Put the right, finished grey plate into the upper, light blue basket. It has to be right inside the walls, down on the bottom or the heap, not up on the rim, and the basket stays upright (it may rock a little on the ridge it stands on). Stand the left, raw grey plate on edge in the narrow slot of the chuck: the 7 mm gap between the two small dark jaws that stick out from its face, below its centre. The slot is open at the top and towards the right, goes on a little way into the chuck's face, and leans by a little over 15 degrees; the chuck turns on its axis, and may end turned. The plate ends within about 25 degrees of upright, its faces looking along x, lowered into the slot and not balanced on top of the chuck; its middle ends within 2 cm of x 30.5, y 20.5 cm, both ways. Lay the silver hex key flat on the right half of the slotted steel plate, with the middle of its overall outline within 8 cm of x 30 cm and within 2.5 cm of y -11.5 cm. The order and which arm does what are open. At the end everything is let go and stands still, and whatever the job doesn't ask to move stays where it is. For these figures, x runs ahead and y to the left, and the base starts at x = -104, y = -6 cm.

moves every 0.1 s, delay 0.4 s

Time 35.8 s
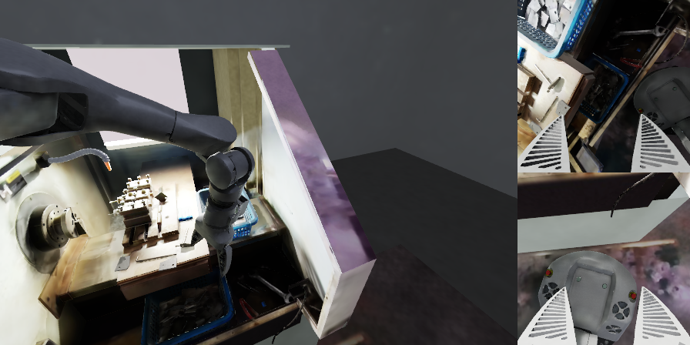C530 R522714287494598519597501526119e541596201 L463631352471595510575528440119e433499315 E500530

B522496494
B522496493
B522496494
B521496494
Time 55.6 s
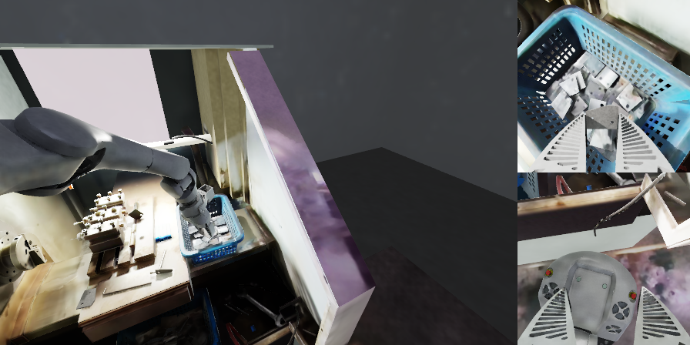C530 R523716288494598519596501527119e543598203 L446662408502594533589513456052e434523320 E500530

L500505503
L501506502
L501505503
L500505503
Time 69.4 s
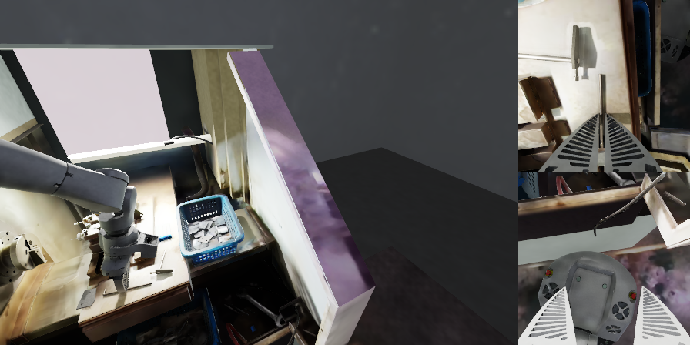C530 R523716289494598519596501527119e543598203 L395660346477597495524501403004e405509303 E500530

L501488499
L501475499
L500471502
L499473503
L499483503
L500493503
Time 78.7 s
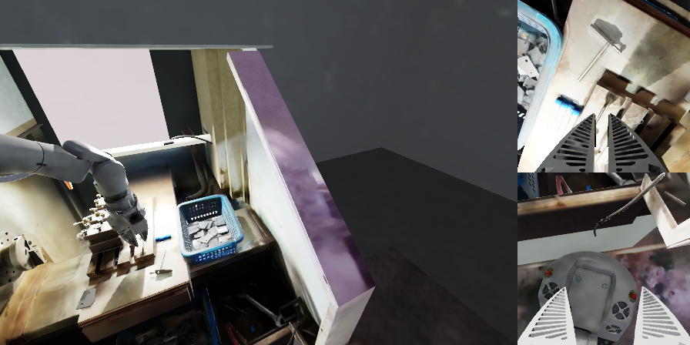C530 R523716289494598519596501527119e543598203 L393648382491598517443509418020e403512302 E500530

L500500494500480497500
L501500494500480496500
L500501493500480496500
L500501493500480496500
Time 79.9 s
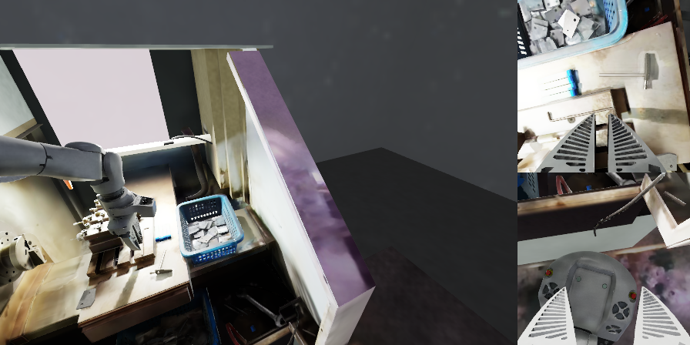C530 R523716289494598519596501527119e543598203 L394647377494599512524513404020e401512300 E500530

L500503493499480499500
L500504490498480499500
L500504490498480499500
L499505490498481499500
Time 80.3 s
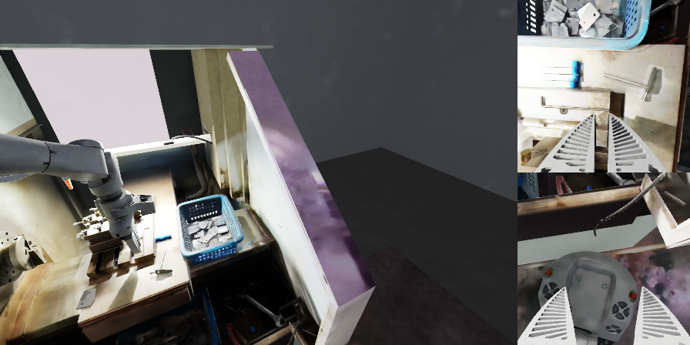C530 R523716289494598519596501527119e543598203 L395648375495599510551511414020e401512300 E500530

L499505489498480499500
L500505489498481499500
L499505489498483499500
L499505491498488499500
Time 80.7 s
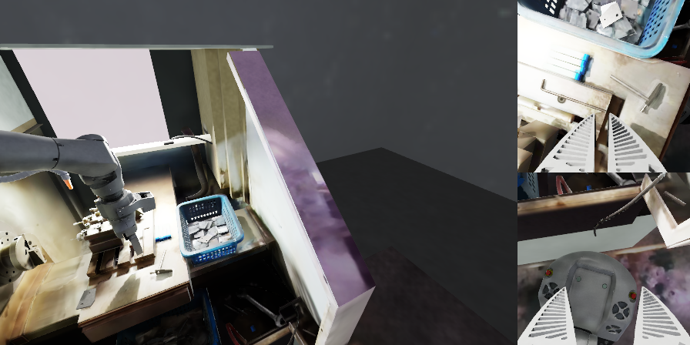C530 R523716289494598519596501527119e543598203 L396649373495600507573509432020e402514302 E500530

L499504491498489499500
L501503492498487499500
L500504492498487499500e506500505
L500504493498492499500e506497505
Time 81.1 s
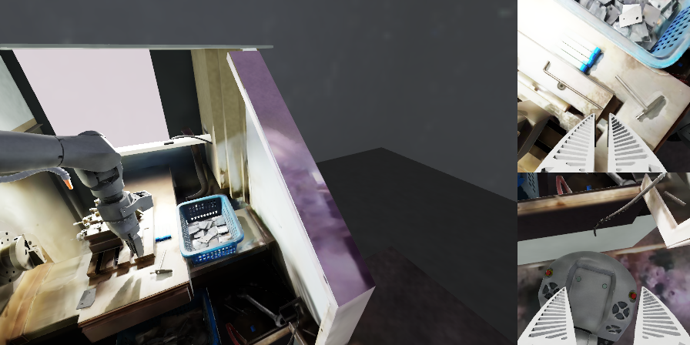C530 R523716289494598519596501527119e543598203 L396650371495600505586507450020e402516302 E500530

L500498501500494500500
L503499501501492499500
L501502495499491499500
L500503492498491499500e504499503
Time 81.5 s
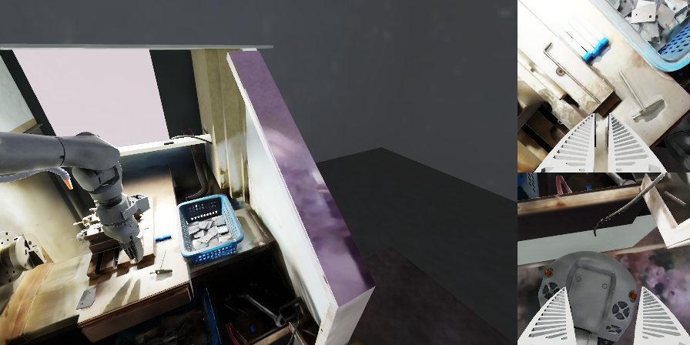C530 R523716289494598519596501527119e543598203 L396651368496600502593504464020e403517303 E500530

L501502494499493499500e505497504
L501498501500493500500
L502498502500492499500
L502500497499492499500
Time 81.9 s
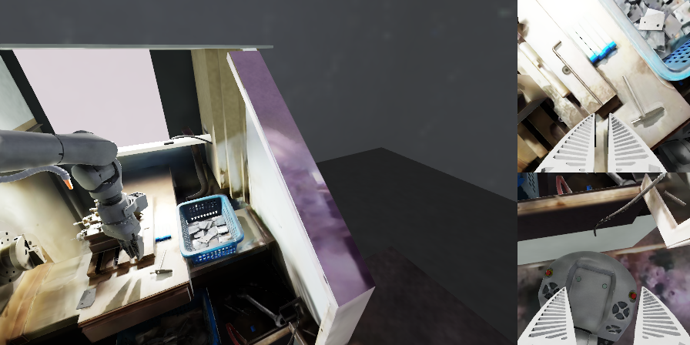C530 R523716289494598519596501527119e543598203 L396652367497600501597503475020e404517304 E500530

L501502494499491499500
L501502494499493499500
L500502494499493499500e504497502
L502502494499491499500e505496503
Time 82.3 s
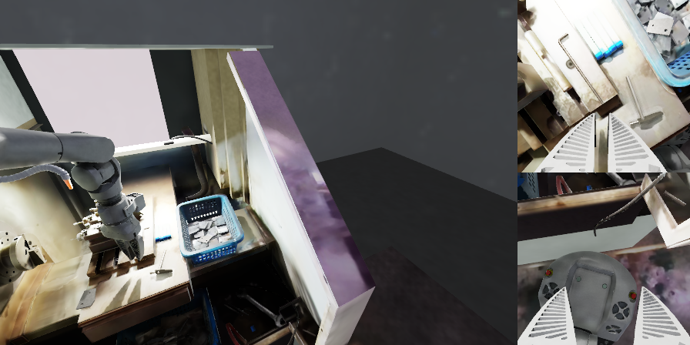C530 R523716289494598519596501527119e543598203 L397651368497600502599503484020e405516305 E500530

L502496504501493500500
L501498503501497500500
hold
hold
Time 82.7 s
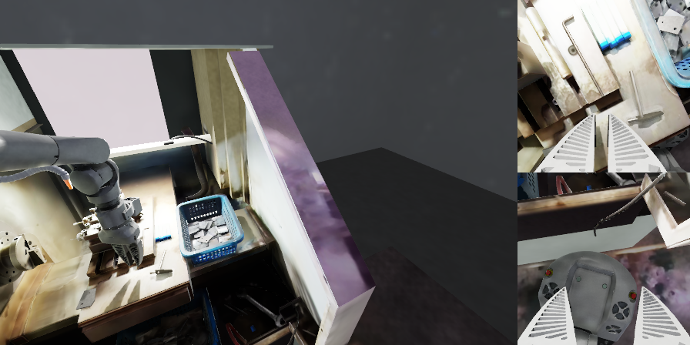C530 R523716289494598519596501527119e543598203 L397652365498600499600502497020e405517305 E500530

L503500500
L503500500
hold
B502499505
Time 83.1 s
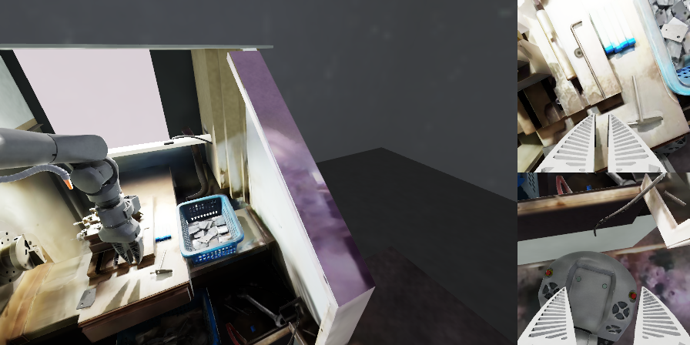C530 R523716289494598519596501527119e543598203 L396652366498600500600502499020e406516305 E500530

B502498511
B502497516
B502496518
B502496520
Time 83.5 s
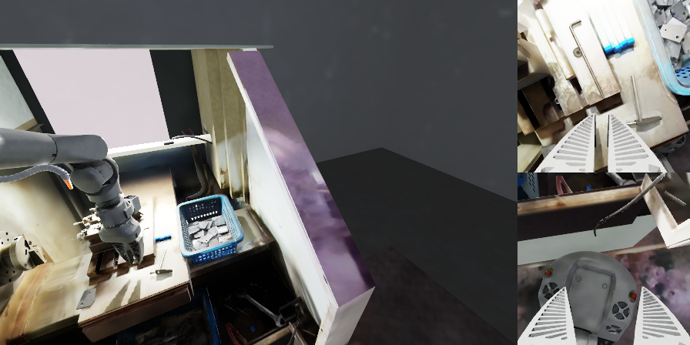C530 R523716289494598519596501527119e544598203 L397652366498600500600502500020e405516305 E500530

B501495520
B501495520
B501495520
B501495520
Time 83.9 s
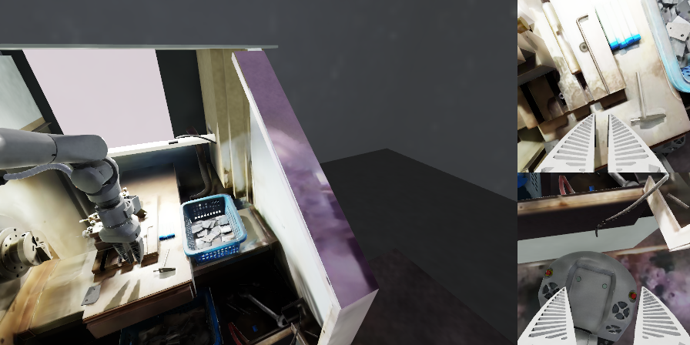C530 R522716289494598519596501528119e544598203 L396652365498600500600502501020e405516304 E500530

B501495519
B500495520
B500495520
B500495520
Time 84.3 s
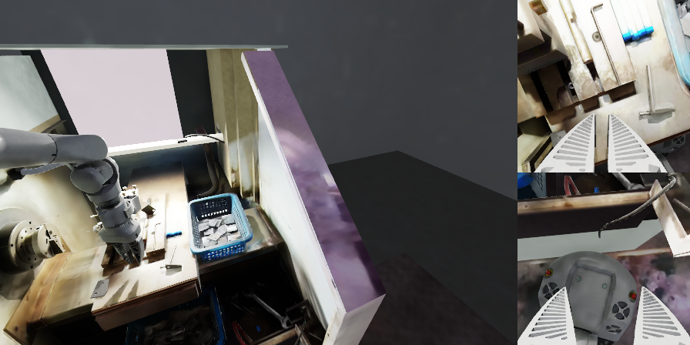C530 R522716289494598519596501528119e544598203 L396652365498600500600502501020e405516304 E500530

B500495520
B499495520
B499495520
B499494519
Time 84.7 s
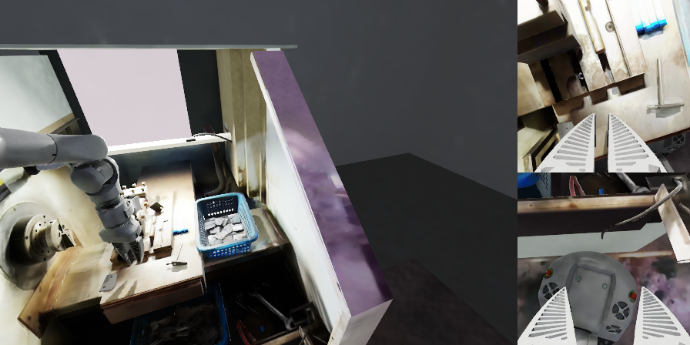C530 R518717288494598519596501528119e540598202 L391652364498600500600502501020e401517303 E500530

B499494519
B499494520
B499495520
B499495520
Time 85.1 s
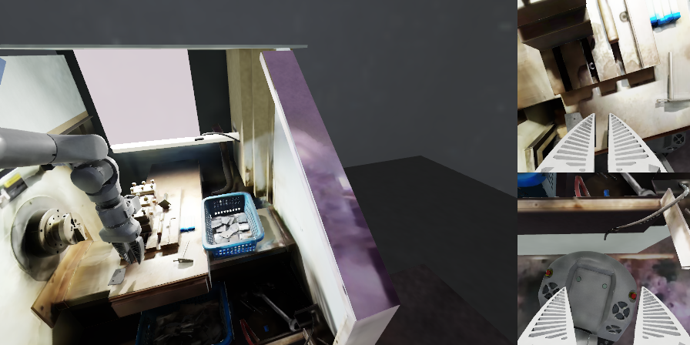C530 R518717288494598519596501528119e540598202 L391652363498600500600502501020e401517303 E500530

B499495520
B499495520
B499494519
B499494520
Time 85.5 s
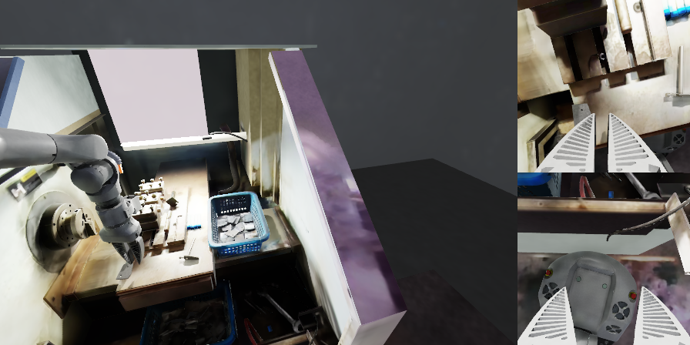C531 R523717288494598519596501528119e544599202 L396652364498600500600502500020e405517304 E500530

B499494520
B499495520
B499496514
B498497508
